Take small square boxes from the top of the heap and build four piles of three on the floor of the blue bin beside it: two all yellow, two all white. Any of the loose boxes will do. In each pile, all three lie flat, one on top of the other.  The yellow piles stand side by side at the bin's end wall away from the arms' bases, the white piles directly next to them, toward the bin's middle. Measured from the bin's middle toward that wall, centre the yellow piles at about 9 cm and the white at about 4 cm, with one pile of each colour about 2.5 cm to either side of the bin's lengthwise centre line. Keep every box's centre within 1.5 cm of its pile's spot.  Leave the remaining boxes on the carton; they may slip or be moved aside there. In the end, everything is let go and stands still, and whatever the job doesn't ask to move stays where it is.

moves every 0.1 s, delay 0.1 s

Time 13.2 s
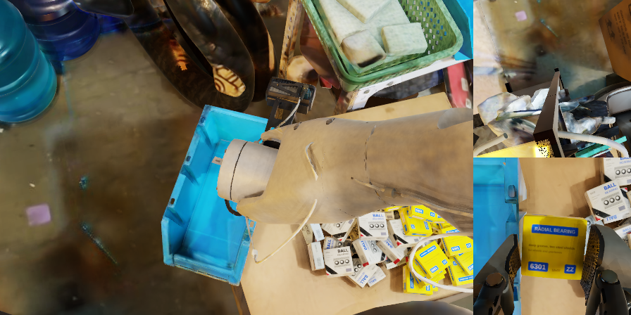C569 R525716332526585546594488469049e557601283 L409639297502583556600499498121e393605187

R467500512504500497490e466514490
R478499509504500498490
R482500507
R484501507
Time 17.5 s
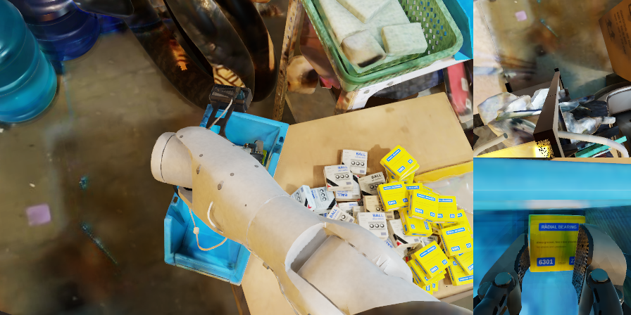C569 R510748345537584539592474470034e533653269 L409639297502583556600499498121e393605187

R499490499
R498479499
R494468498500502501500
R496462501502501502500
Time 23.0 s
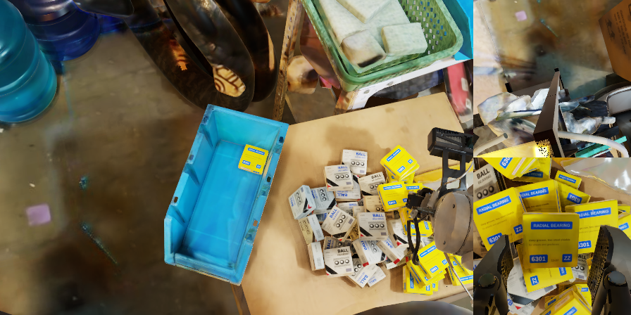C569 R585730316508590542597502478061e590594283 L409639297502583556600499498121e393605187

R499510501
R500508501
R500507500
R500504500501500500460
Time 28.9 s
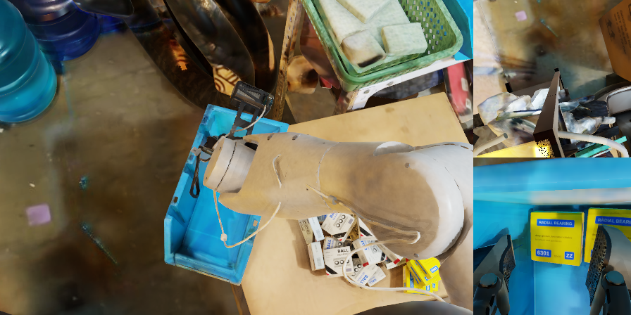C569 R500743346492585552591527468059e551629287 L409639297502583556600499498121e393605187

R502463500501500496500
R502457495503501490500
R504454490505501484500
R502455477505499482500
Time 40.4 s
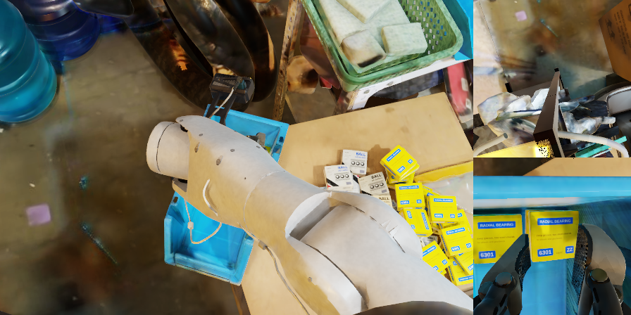C569 R510736344537584539591474469033e531636273 L409639297502583556600499498121e393605187

R492454492513499512529
R490451481514498513518
R489452474514498512500e515439493
R492472482508499506500e513468499
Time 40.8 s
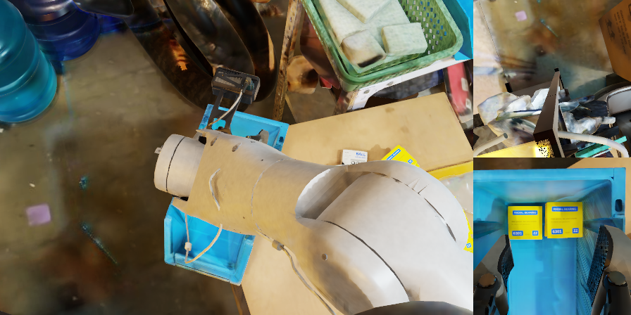C569 R506719340523580555594496467061e532611272 L409639297502583556600499498121e393605187

R498492492
hold
hold
hold
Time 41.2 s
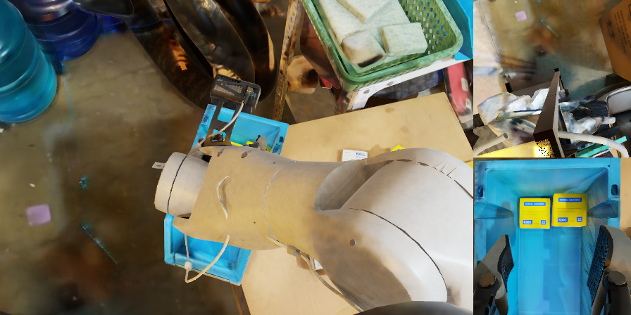C569 R505715337520579558595500468061e536604272 L409639297502583556600499498121e393605187

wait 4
R509501504499502500500e505499503
R536504513498508500500e516498512
R571509522496515500500e531497522
R601516522494522501500e544498528
R618522512492525501500e553499529
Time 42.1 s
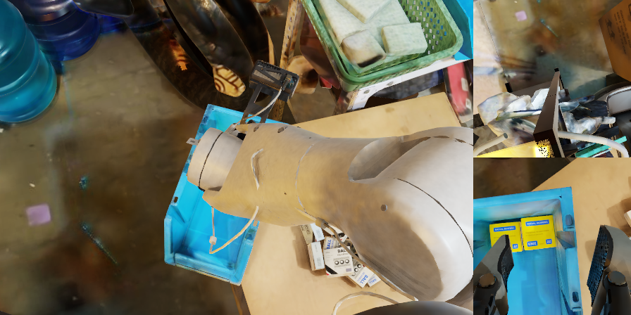C569 R523717343527581552589500454061e544603277 L409639297502583556600499498121e393605187

R621527498491526501500e557502526
R610527485491524501500e554504520
R588524478492520501500e545505514
R554516482495513501500e529504507
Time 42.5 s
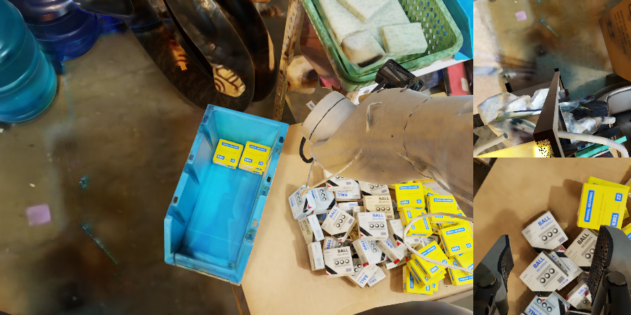C569 R568726341540586531569494428061e563603286 L409639297502583556600499498121e393605187

R522508491498505501500e513502503
R505503497
hold
hold
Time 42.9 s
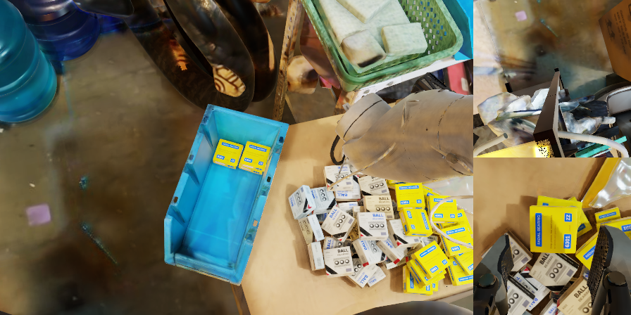C569 R578729338541587526563493423061e570605288 L409639297502583556600499498121e393605187

hold
R501514501
R503527501499500500500
R504525499
R504517499
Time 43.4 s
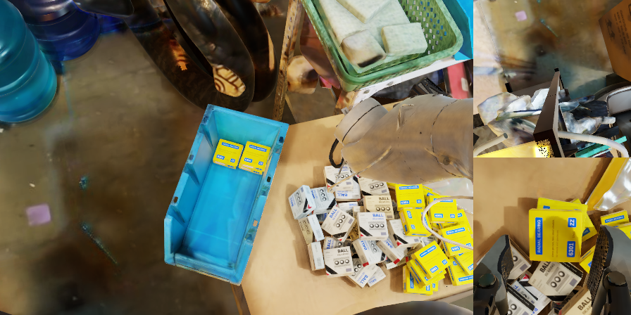C569 R578735338541588525563492423061e570609289 L409639297502583556600499498121e393605187

R502511501
R502510500
R501508500
R502506500
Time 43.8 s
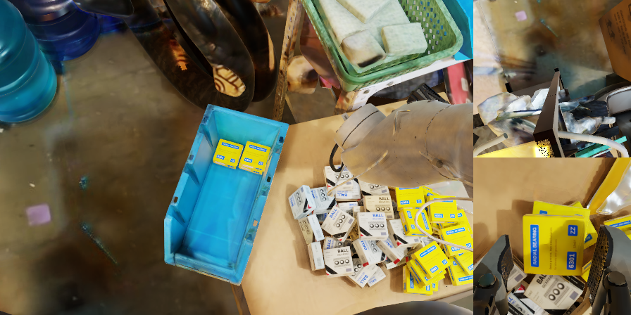C569 R579740338541588525563492423061e569613290 L409639297502583556600499498121e393605187

R501503501500500500460
R501501501500500500460
R500501500500500500460
R500501500500500499460
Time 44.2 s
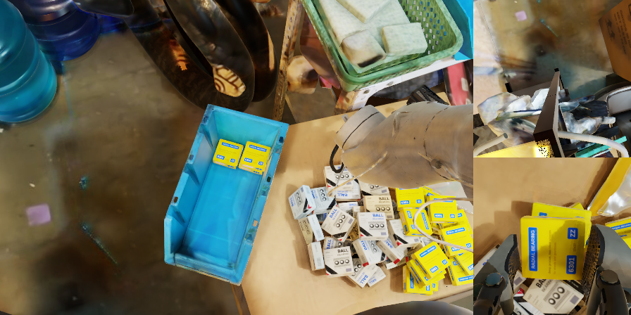C569 R579741338541588525563492423050e569614290 L409639297502583556600499498121e393605187

R500501500500500499460
R500493500
R499485499
R499485501
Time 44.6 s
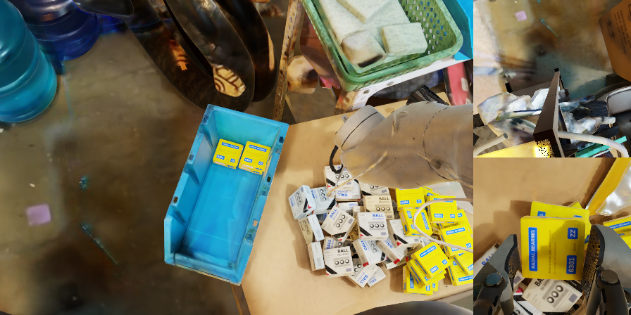C569 R579740338542588525563492423050e569613290 L409639297502583556600499498121e393605187

R499491502
R490474500
R480453500
R482463505
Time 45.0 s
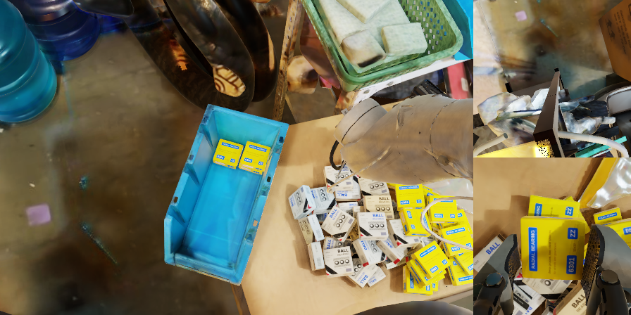C569 R577731337542588523563490423050e569607289 L409639297502583556600499498121e393605187

R493486504
hold
hold
hold
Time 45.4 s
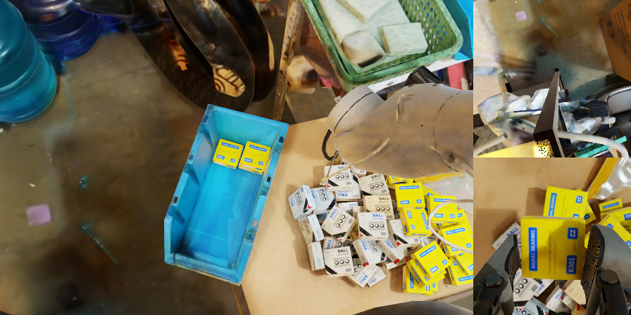C569 R574725338542588525563492423050e568601286 L409639297502583556600499498121e393605187

hold
R485488502501498502490
R469477504502495503490
R461475506502493504490
R463481505502493504490
R466484505502494504490
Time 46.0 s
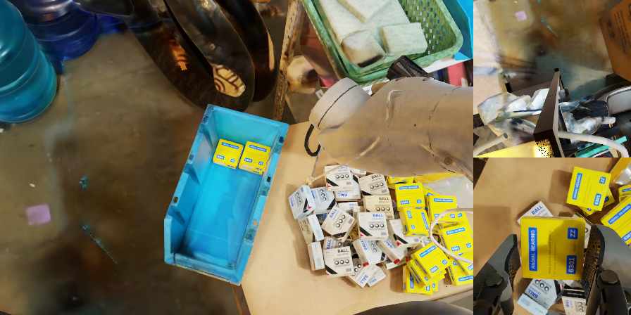C569 R563718339536588529568496427050e566596284 L409639297502583556600499498121e393605187

R465486505502493504490
R464487505503493504490
R463489505503493504490
R462491506503492504490
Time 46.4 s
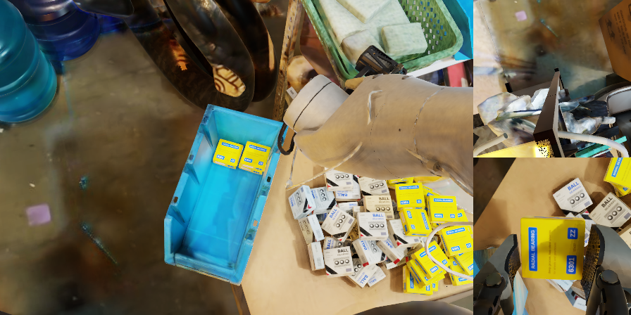C569 R549713341529589535575502433050e563594281 L409639297502583556600499498121e393605187

R462493506503492505490
R462494505503492505490
R462496505503492505490
R462499505502492505490
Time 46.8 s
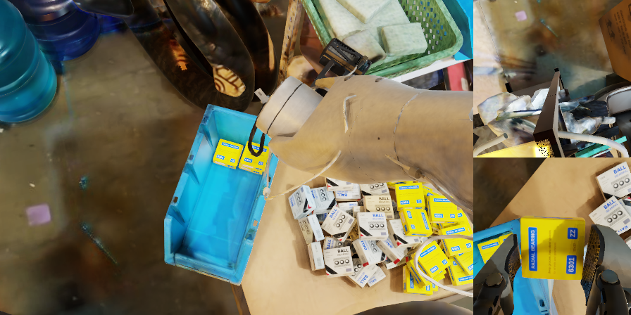C569 R534710343519589541581510442050e560594280 L409639297502583556600499498121e393605187

R462501504502492504490
R462503504502492504490
R462507502502492505490
R463508503502493504490
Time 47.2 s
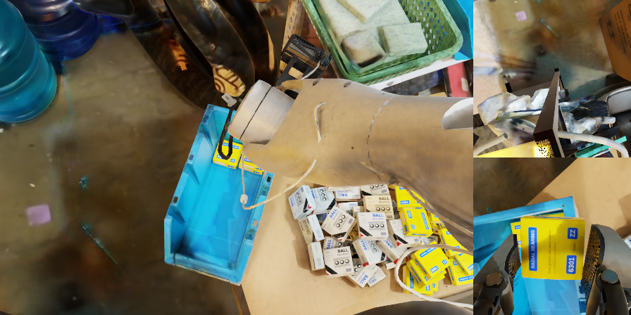C569 R519710346508588546586517452050e555597280 L409639297502583556600499498121e393605187

R465514502502493504490
R466518502502493504490
R469522500501493503490
R478528499502494503490e498528509
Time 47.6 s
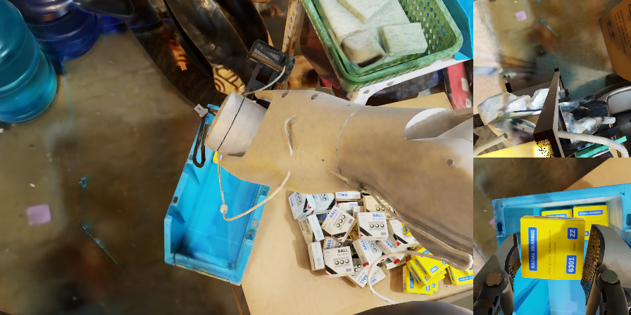C569 R506716347499587549589523461050e551604282 L409639297502583556600499498121e393605187

R487535497501495503490e502530511
R493539495500496503490
R497538498
R502538499
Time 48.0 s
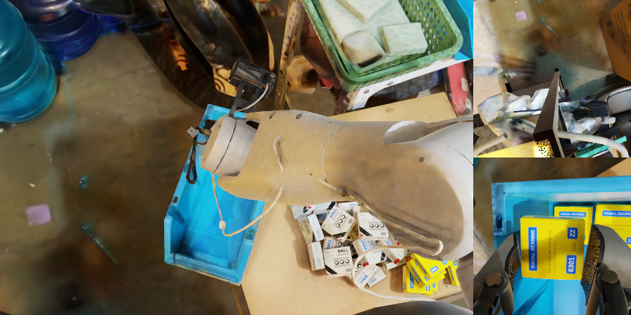C569 R500729347492586551591528469050e550615285 L409639297502583556600499498121e393605187

R501530501
R499522502e502523503
R498513502e504516503
R500509500
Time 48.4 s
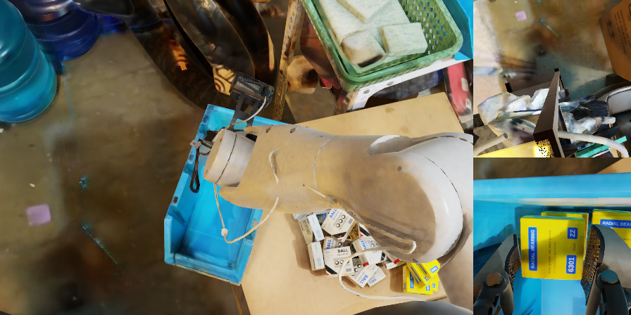C569 R500739347492586551591527469050e549624286 L409639297502583556600499498121e393605187

R500504500500500501514
R500501500500500500510
R500500500500500500508
hold
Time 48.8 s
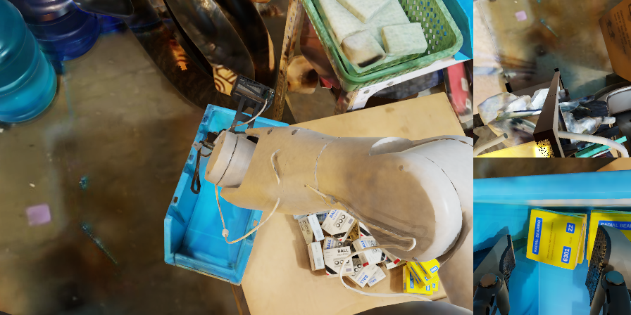C569 R500741347491586551591528469059e549626286 L409639297502583556600499498121e393605187

hold
hold
R500490499
R501480498
R501470499501501498500
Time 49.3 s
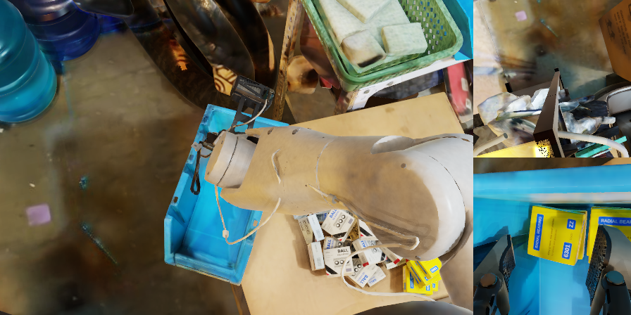C569 R500739347491586551591528469059e550624286 L409639297502583556600499498121e393605187

R502466499501501495500
R502463492503501489500
R504462486505501484500e490477490
R502464477506500482500e487480488
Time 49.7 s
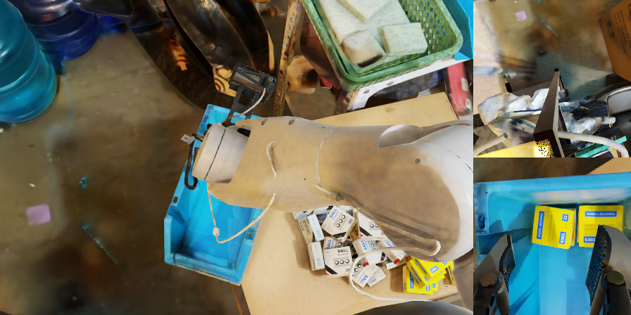C569 R503725345504584554593517467059e548614284 L409639297502583556600499498121e393605187

R503466471505501482500
R500480481502500490500
R496493495
hold
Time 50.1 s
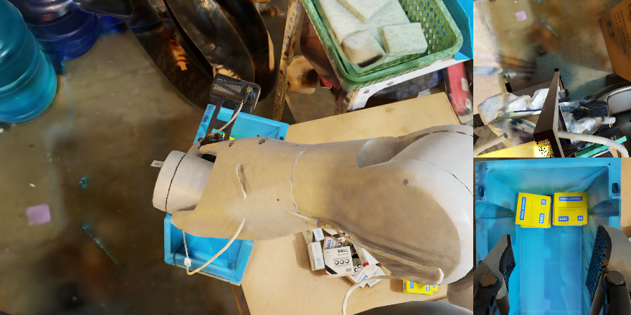C569 R504715337520579558594500467059e544607279 L409639297502583556600499498121e393605187

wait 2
R509500498
R517501495499499500500
R529501494498498500500
R535502493498497500500
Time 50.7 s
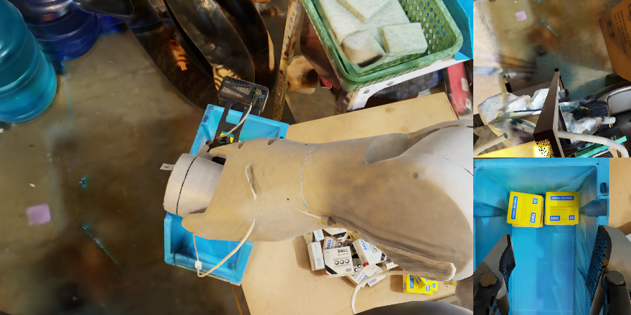C569 R509715335519580557595500468059e547605280 L409639297502583556600499498121e393605187

R537502492497498500500e531487509
R537503491496498501500e532489509
R536504492496498502500
R537504492496497500500
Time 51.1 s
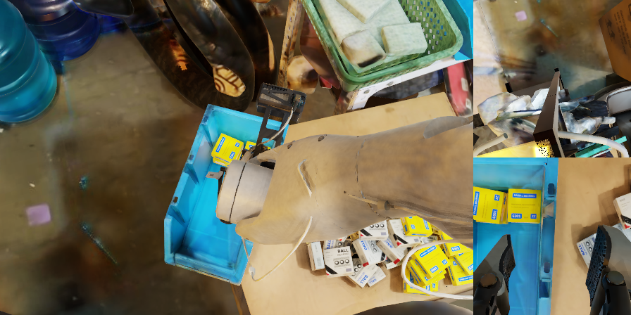C569 R523717332515582555596500472059e558600283 L409639297502583556600499498121e393605187

R537504492496497500500
R537504492496497501500
R537505491496497501500
R537505491496497501500
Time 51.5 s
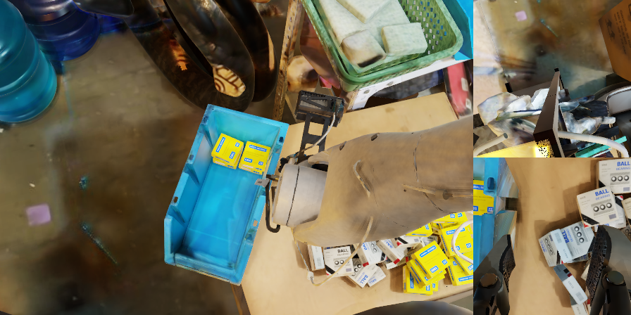C569 R537719328512585551598500478059e568596284 L409639297502583556600499498121e393605187

R537505491496497501500
R537505492496498500500
R537505491496498500500
R536505491496497501500
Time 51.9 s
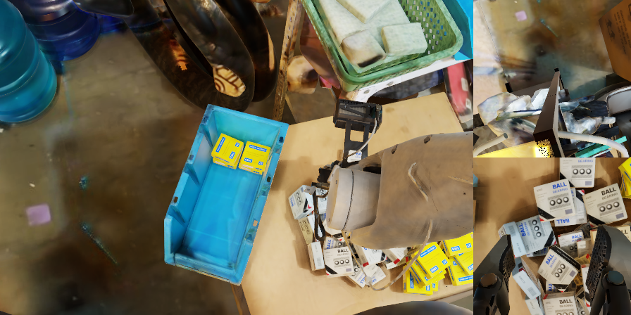C569 R551721325508588547599500483059e579593283 L409639297502583556600499498121e393605187

R537505491496497501500
R537504491496498501500
R537504491496498501500
R536504492497498501500
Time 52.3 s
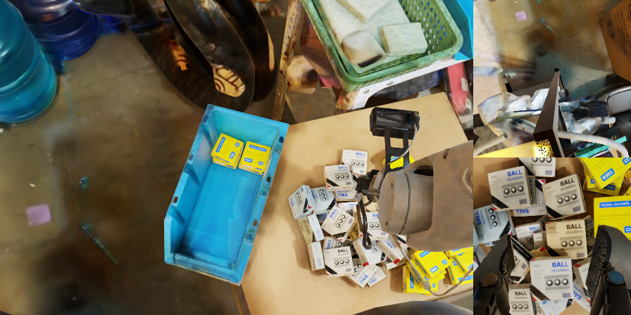C569 R565723321504591542599500488059e588591282 L409639297502583556600499498121e393605187

R537504491497498500500
R537504491497498500500
R534504492497499500500
R523502494
